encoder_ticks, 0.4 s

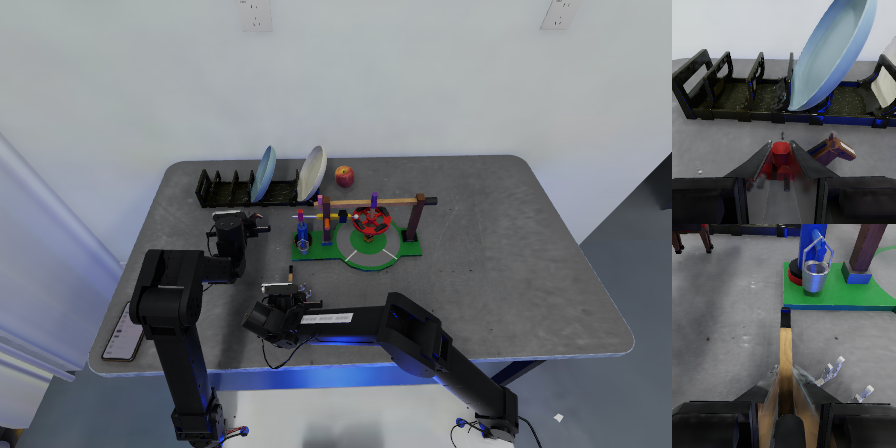R joints 70 136 98 -20 54 53, 317 149 37, 85 1 -52, 1 -100 0, 10. L joints -3 113 54 40 -9 -1, 531 296 85, 93 9 -35, 9 -100 -2, 14. Camera -106 49 832, 63 -3 -78, -4 -100 1
2839,3599,3166,1817,2660,2646,10,2018,3337,2663,2500,1951,2035,14

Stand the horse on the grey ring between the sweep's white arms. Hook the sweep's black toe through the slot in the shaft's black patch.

2763,3438,2931,1983,2547,2490,0,1989,3253,2556,2526,2034,2064,0
